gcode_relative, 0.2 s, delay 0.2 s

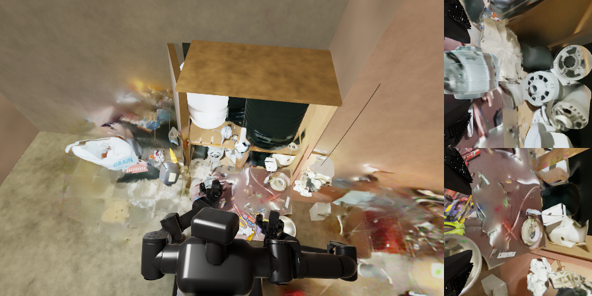R 316 -291 184, 72 -16 -67, -21 -98 1, 82. L 580 88 54, 83 20 -52, 10 -97 -22, 81. Camera -132 -21 1547, 56 2 -83, 4 -100 1

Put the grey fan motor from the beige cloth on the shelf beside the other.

T1 G91 G1 X0.0 Y0.0 Z0.0 A0.0 B0.0 C0.0 S82.4
T2 G91 G1 X-0.1 Y-1.2 Z0.3 A-0.1 B0.1 C-0.2 S41.1
